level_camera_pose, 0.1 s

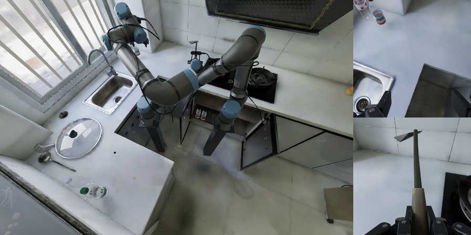R 151 799 1094, 11 51 85, 99 0 -12, 24. L -280 557 957, 2 87 49, 100 2 -7, 87. Camera 977, -2 85 52, 100 3 0
R538700524511551585599500488024 L430639489502587549600502493087

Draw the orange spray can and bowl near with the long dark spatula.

R550690517513551585599500485000
